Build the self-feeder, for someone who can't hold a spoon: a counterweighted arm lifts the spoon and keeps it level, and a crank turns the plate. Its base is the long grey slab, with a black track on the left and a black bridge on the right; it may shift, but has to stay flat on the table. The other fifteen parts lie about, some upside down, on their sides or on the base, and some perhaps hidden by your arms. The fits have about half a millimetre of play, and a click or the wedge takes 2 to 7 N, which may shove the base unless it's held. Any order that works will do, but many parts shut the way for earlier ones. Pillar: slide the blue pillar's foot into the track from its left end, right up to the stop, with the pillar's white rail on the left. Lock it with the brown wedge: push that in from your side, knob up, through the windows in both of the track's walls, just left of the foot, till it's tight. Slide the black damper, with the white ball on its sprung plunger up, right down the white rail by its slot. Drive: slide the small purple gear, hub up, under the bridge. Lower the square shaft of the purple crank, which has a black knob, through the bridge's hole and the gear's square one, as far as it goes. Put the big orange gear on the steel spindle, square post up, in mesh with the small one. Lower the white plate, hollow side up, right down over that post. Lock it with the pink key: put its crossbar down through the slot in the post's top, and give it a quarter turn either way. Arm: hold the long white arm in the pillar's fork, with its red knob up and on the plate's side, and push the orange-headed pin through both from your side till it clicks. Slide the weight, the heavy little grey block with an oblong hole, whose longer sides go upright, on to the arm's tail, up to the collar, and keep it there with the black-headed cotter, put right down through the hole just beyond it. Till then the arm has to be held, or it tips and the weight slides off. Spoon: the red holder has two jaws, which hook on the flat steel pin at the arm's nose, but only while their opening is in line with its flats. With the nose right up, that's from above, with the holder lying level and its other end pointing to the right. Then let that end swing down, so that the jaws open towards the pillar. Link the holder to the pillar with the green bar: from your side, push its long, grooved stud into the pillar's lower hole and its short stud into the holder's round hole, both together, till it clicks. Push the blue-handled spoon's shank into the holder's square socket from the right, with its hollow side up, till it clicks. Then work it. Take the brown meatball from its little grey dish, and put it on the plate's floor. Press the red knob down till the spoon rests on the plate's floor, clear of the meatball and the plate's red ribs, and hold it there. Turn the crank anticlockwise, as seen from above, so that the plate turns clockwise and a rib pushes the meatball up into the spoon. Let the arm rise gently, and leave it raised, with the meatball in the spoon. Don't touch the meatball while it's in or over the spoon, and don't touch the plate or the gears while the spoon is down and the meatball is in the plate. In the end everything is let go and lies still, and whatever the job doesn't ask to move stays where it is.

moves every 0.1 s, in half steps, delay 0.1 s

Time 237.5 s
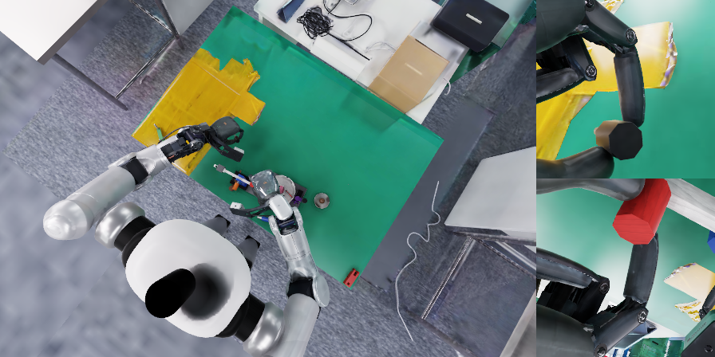C583 R486741275480595526472469591018e533711186 L467760324530594486417519448016e384714281

L491428469460486468500e465512474
L486426468463490468500e465510474
L481422469467494470500e466510476
L478424469469498473500e469508476
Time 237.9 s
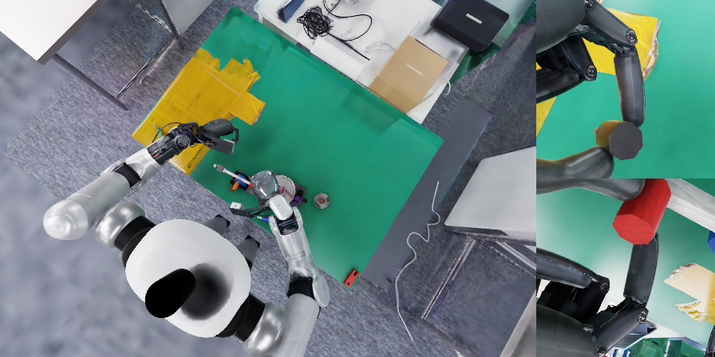C583 R486741275480595526472469591018e533711186 L466744318552577464426520435016e377716276

L476428473473500475500e471506479
L476434475479500479500e474504479
L479446479484502482500e479504483
L484460482490502487500e483502488
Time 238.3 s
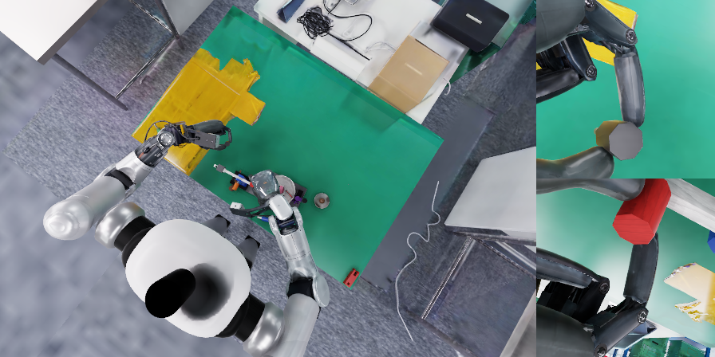C583 R486741275480595526472469591018e533711186 L462729312564560452430520432016e372717272

L487476490494502492500e490502493
L494492495e495500496
hold
hold
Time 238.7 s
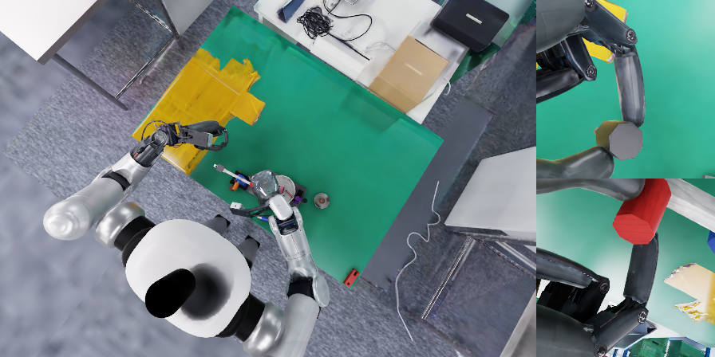C583 R486741275480595526472469591018e533711186 L460725310566555449430521432016e369717270

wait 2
L489508479491502502500e486502488
L462522431470510503500e460502465
L441528394456516506500e441500449
L446522410465514504500e449498456
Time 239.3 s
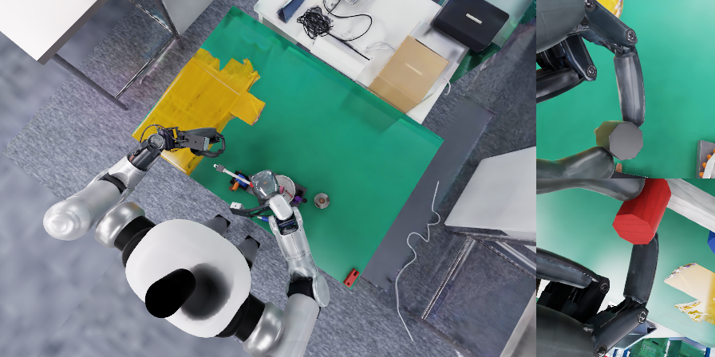C583 R486741275480595526472469591018e533711186 L455727301563547438426511433016e366717267

L473510458484508502500e474498479
L494502492
hold
hold
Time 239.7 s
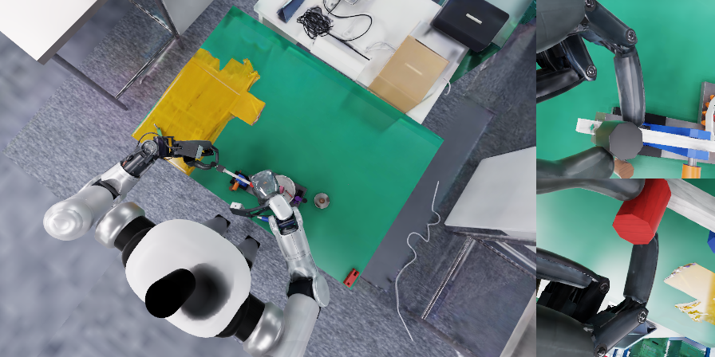C583 R486741275480595526472469591018e533711186 L450729293559540430423502436016e360717262

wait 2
L500504500503500500500
L500508500
L502508499
L502508496502500499500
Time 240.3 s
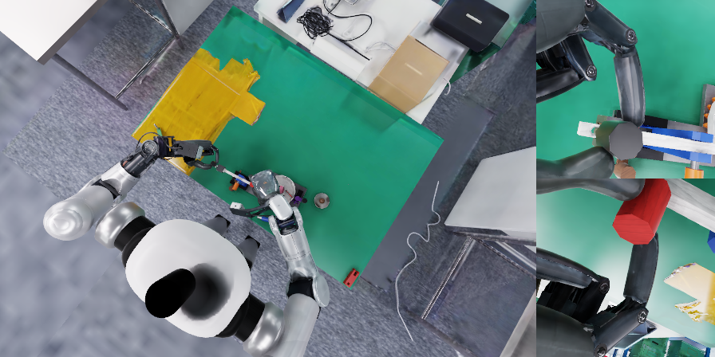C583 R486741275480595526472469591018e533711186 L450730293559542431423503436016e360717263

L502508496
L502510496502500499500
L502506499
hold
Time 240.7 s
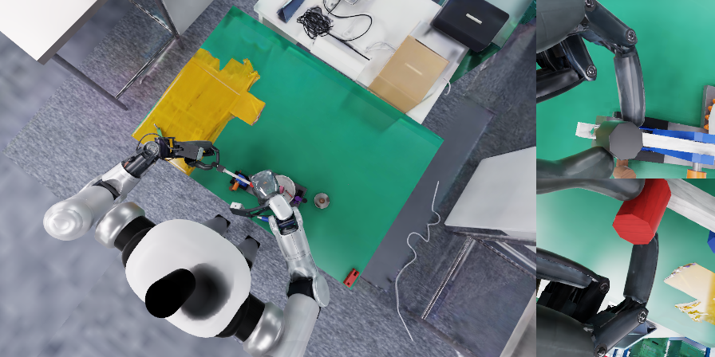C583 R486741275480595526472469591018e533711186 L451731293559542431423505436016e360717262

hold
hold
L500504497
L499506498
L499508498
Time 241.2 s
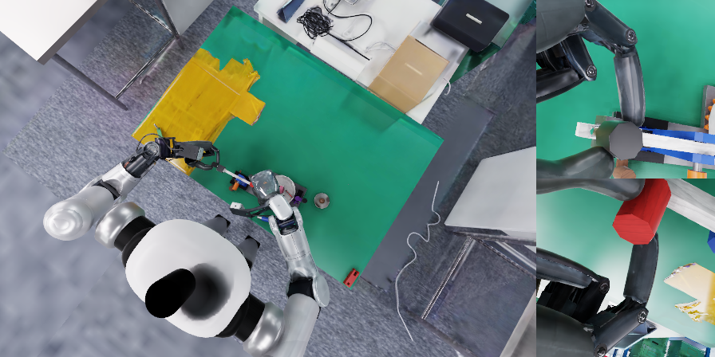C583 R486741275480595526472469591018e533711186 L451732293559542431423505436016e360717262

L500508500
L500506500
L500506500502500499500
L500508500
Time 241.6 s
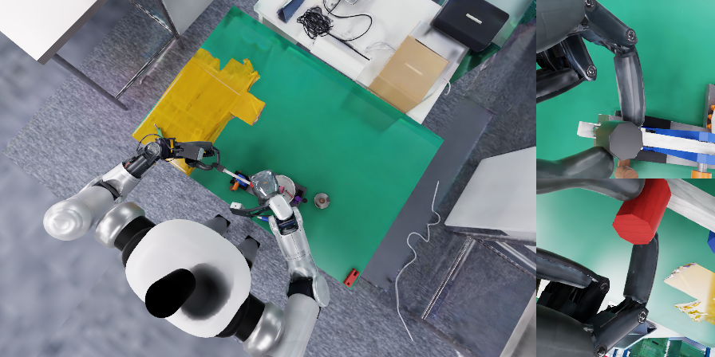C583 R486741275480595526472469591018e533711186 L451733293559542431423505436016e360717262

L499510498
L500510500
L500512500
L500508500
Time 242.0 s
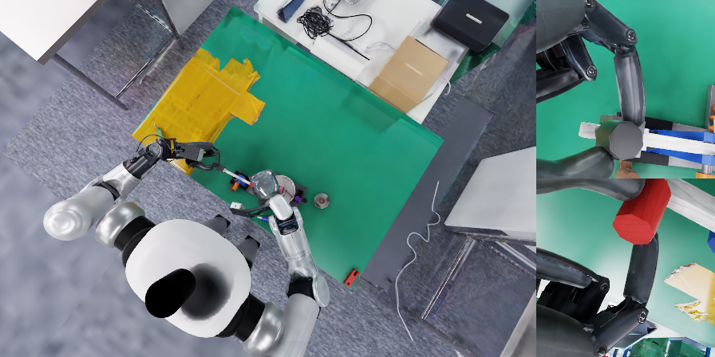C583 R486741275480595526472469591018e533711186 L450735293560542432423506436016e360718262

L500506500
L500508500
L500510500
L500508500
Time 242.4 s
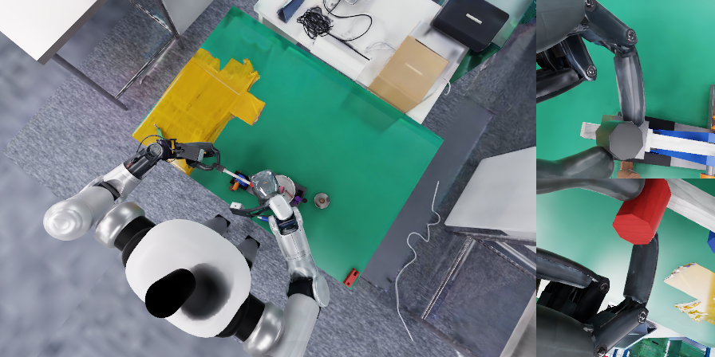C583 R486741275480595526472469591018e533711186 L450736293560542432423506436016e360718262

L500508500
L500510500
L500508500
L500504500
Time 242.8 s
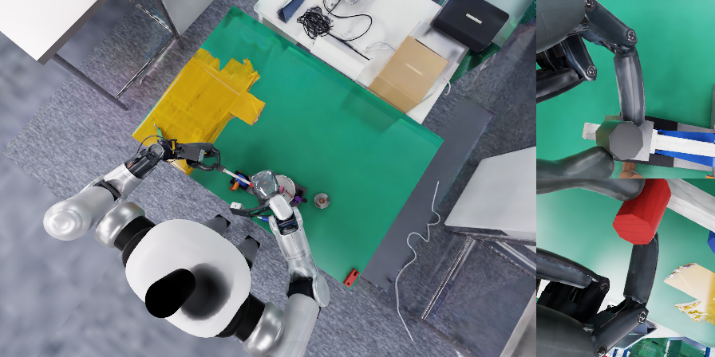C583 R486741275480595526472469591018e533711186 L450738293560542432423506436016e361718262

hold
hold
hold
L500502500500500500529
L500500500500500500529
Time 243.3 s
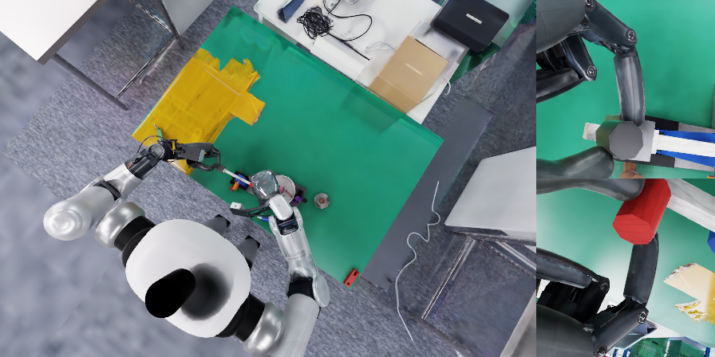C583 R486741275480595526472469591018e533711186 L450738293560542432423506436019e361718262

L500500500500500500517
hold
hold
hold
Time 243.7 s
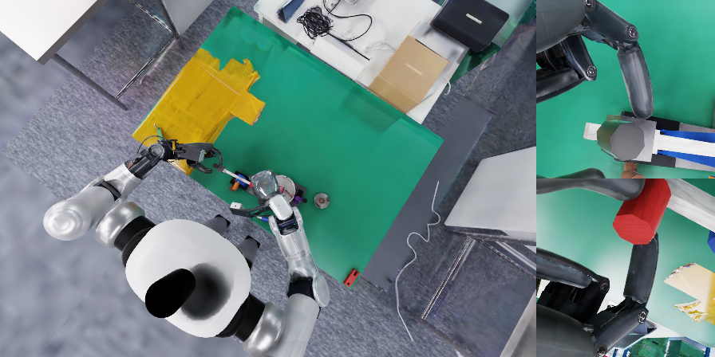C583 R486741275480595526472469591018e533711186 L450738293560542432423506436037e361718262

hold
L495494506
L490490513
L485490519
L485490519
L483486521
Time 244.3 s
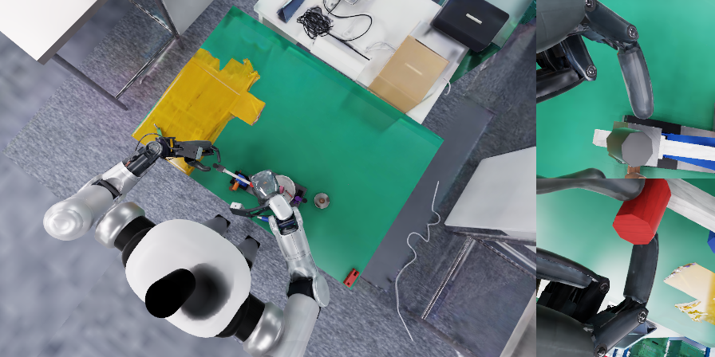C583 R486741275480595526472469591018e533711186 L448736295560542431423506437037e360717263

L483484521504500499500
L483482518506502498500
L483480518
L490486513
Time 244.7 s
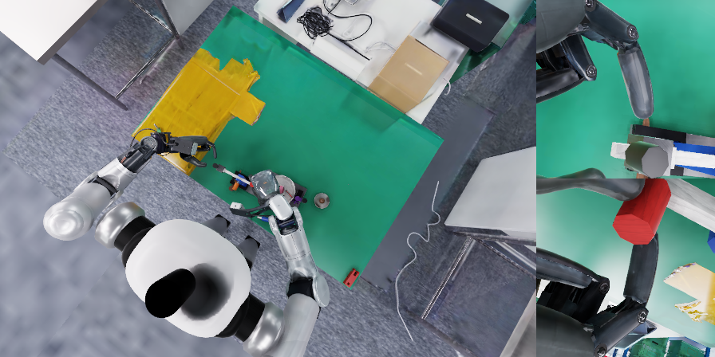C583 R486741275480595526472469591018e533711186 L445733298559543432422508437037e358716265

L502488499509500498500
L509486485513500497500
L511484479513500497500
L510486477513500497500
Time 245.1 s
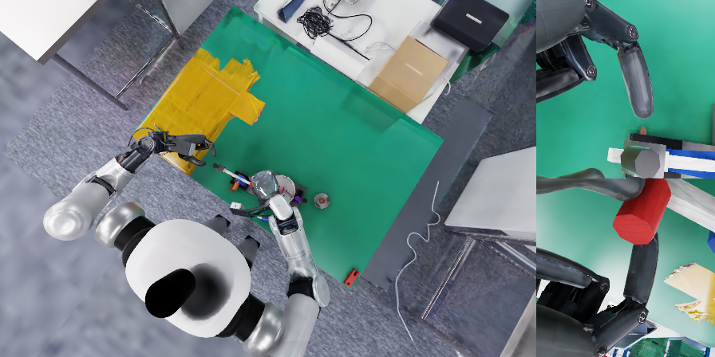C583 R486741275480595526472469591018e533711186 L446730298560546435423513438037e357715265

L511488479512500499500
L514494479511496501505
L519498478511492504505
L519498475511492504500
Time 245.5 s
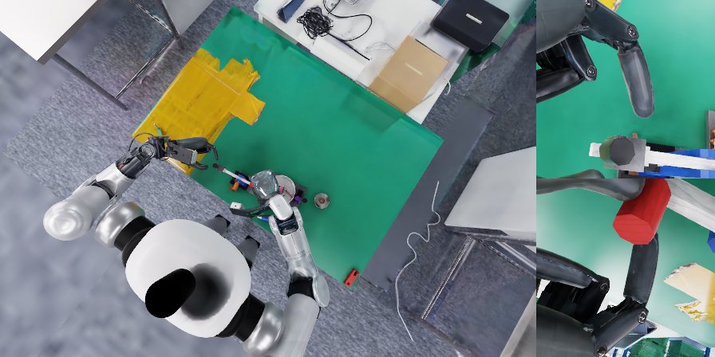C583 R486741275480595526472469591018e533711186 L449728294561552441424519438038e357716261

L519498475511492504500
L514500479507492502500
L515500483506484505500
L516502488510478510500
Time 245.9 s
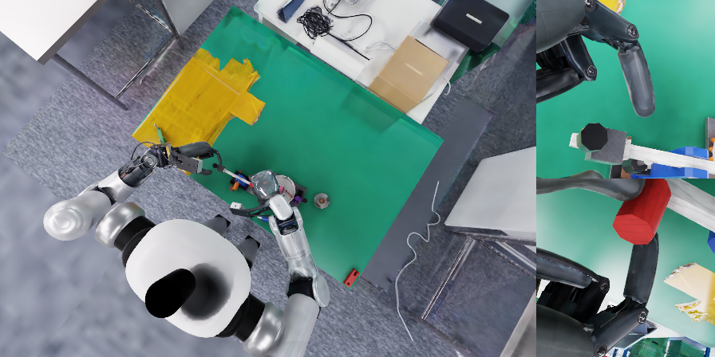C583 R486741275480595526472469591018e533711186 L452727290564558449428521434039e358718256

L515500486508482507500
L510502493505476509500
L506506498504468515500
L500510497501472512500
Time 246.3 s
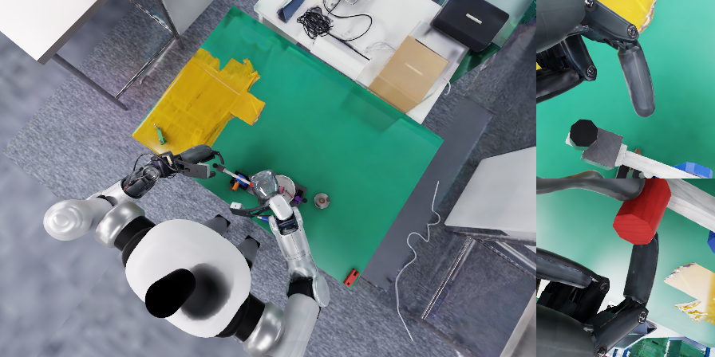C583 R486741275480595526472469591018e533711186 L455728289567566465439520423039e361720249

L497512500499480508500
L496514501497482510500e529506452
L498510501498486507500e535506450
L497510500498490504500
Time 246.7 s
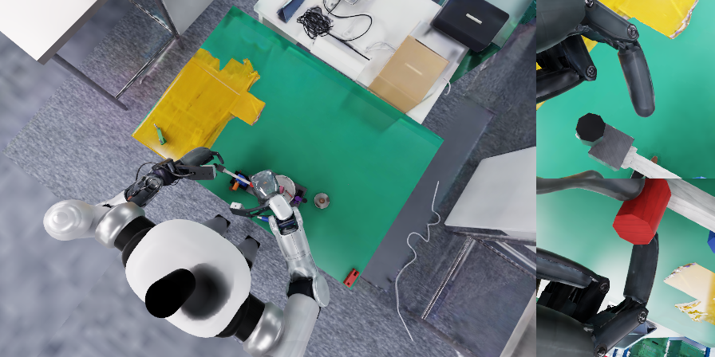C583 R486741275480595526472469591018e533711186 L455730290566570474450516415039e365721241

L494510502500494503500
L496510501500496503500
L497512502500496503500e527502466
L496512501498496504500e535502460
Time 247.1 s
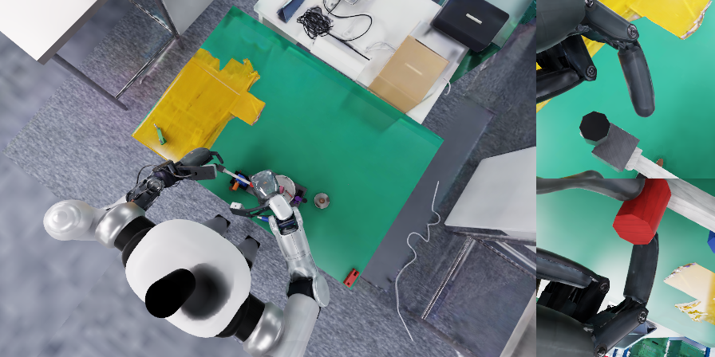C583 R486741275480595526472469591018e533711186 L454731290566572477453516413039e368721236

L496510501497494502500
L496510501500494503500
L496512501
L497512500497496502500e520498480
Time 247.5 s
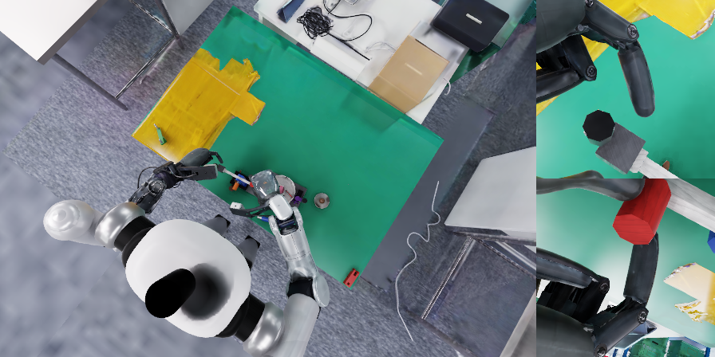C583 R486741275480595526472469591018e533711186 L453733290566573479456514411039e372721231

L497512500e525498476
L498510501497496502500
L496512501
L496506501
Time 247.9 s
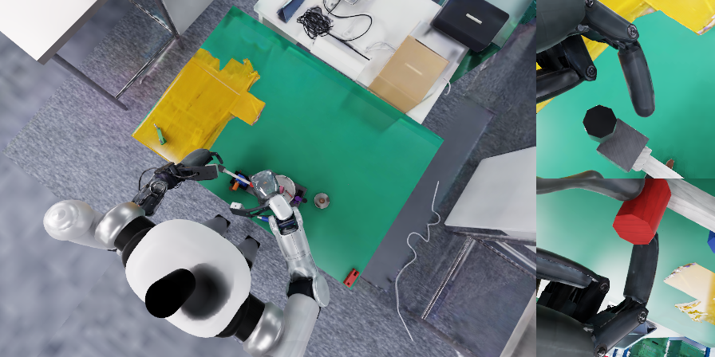C583 R486741275480595526472469591018e533711186 L453735290565573479458512410039e375721228

L497504500
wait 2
L498514501
L500524503
L500530503
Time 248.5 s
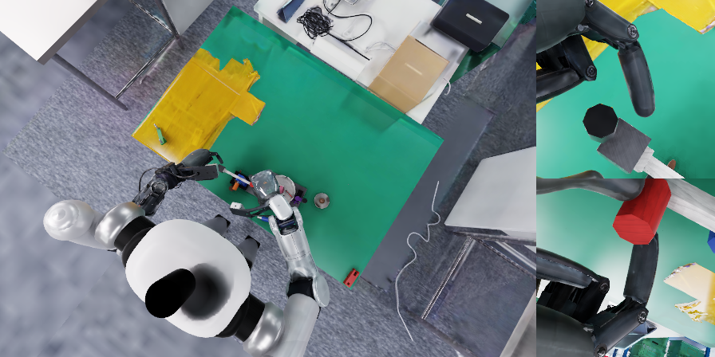C583 R486741275480595526472469591018e533711186 L453737291565573480458512410039e375721228

L501530502
L500520500
L500518500498500501496
L501520502
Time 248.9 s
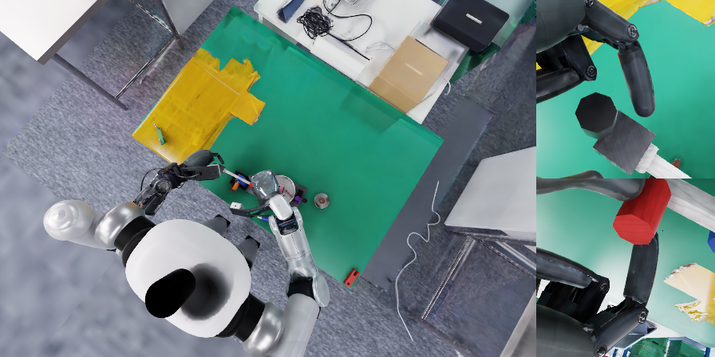C583 R486741275480595526472469591018e533711186 L453741291565573479458512410039e374721229

L501520502
L503512500500500500489
L503508500500500500489
L503504500500500500484
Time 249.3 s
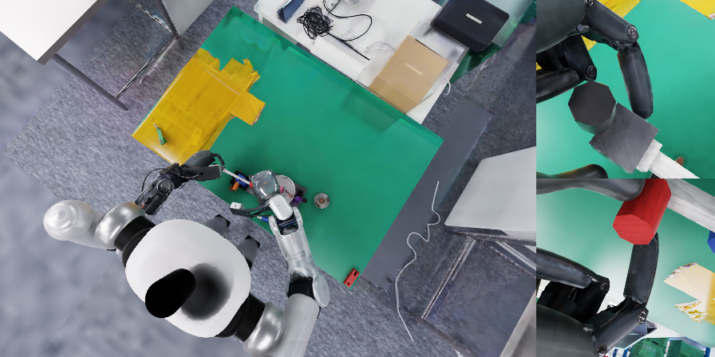C583 R486741275480595526472469591018e533711186 L453745291565573479458511410031e374721229

L500502500500500500489
L502502499500500500493
L502500499500500500493
L502500499500500500493
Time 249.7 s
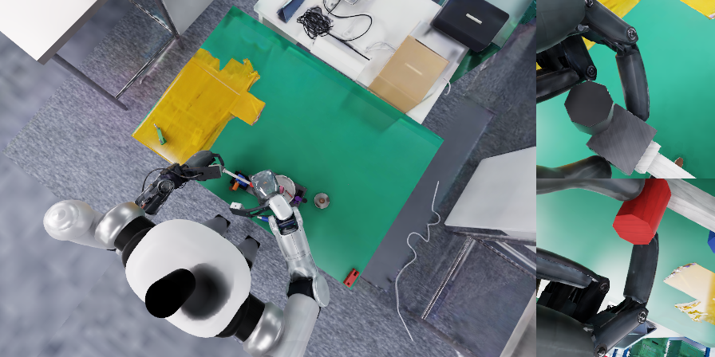C583 R486741275480595526472469591018e533711186 L454745291565573479458511410025e374721229

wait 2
R500500500500500500528
R500500500500500500528
R500500500500498500516
hold
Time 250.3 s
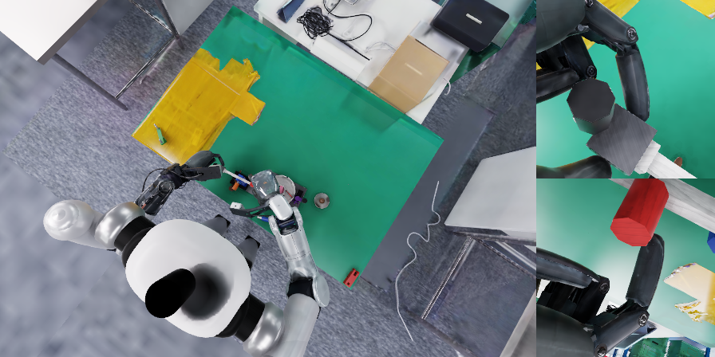C583 R486741275480595526472469591036e533711186 L454745291565573479458511410025e375721229

hold
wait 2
R496494498
R492490493
R491490492
